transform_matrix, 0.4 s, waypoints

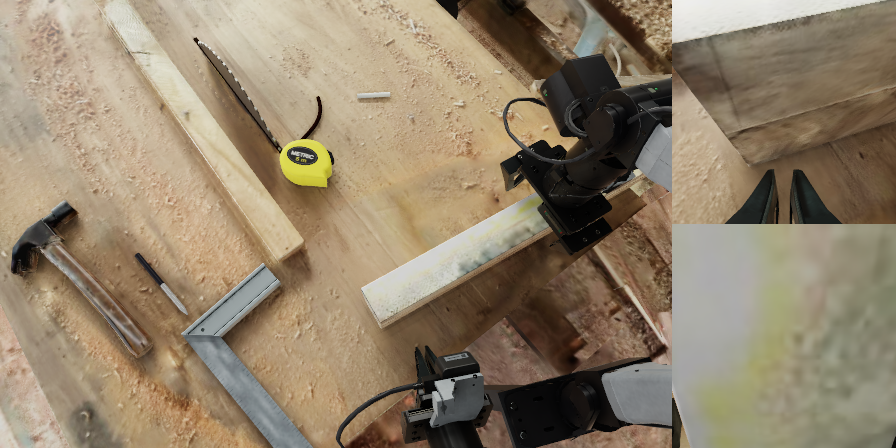R 262 -307 110, 0 1 -100, -96 -27 0, 98. L 111 -100 89, 90 -3 -44, -4 -100 -2, 10. Camera 106 19 701, 33 -8 -94, -24 -97 0
right matrix: 0.269 -0.963 -0.002 0.262 -0.963 -0.269 0.008 -0.307 -0.008 -0.001 -1.000 0.110; gripper: 0.098
left matrix: 0.440 -0.043 0.897 0.111 -0.040 -0.999 -0.028 -0.100 0.897 -0.023 -0.441 0.089; gripper: 0.010

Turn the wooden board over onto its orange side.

right matrix: 0.258 -0.966 -0.019 0.255 -0.966 -0.259 0.008 -0.304 -0.012 0.016 -1.000 0.101; gripper: 0.018
left matrix: 0.440 -0.043 0.897 0.111 -0.039 -0.999 -0.028 -0.100 0.897 -0.023 -0.441 0.089; gripper: 0.009
